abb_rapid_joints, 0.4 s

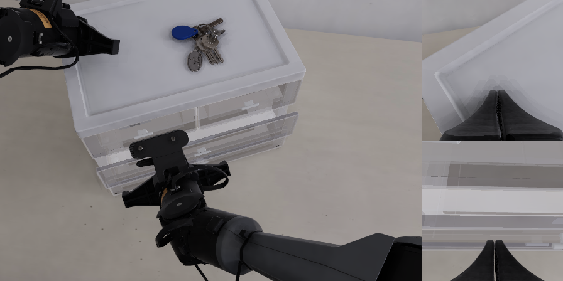R joints 73 113 -65 -71 29 98, 288 76 96, 63 28 -72, 44 -90 4, 0. L joints -13 89 -68 -2 28 1, 433 225 243, 69 -11 -72, -16 -99 0, 0. Camera 17 -29 717, 47 7 -88, 14 -99 0
T_ROB_R: MoveAbsJ [72.5,112.8,-64.8,-71.1,28.9,97.6], vmax, fine, tool0;
T_ROB_R: g_MoveTo 0.0;
T_ROB_L: MoveAbsJ [-12.5,89.4,-67.8,-1.6,28.4,1.3], vmax, fine, tool0;
T_ROB_L: g_MoveTo 0.0;

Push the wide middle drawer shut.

T_ROB_R: MoveAbsJ [69.9,114.7,-72.1,-66.7,27.5,90.5], vmax, fine, tool0;
T_ROB_L: MoveAbsJ [-12.3,90.1,-67.8,-2.2,29.7,1.8], vmax, fine, tool0;
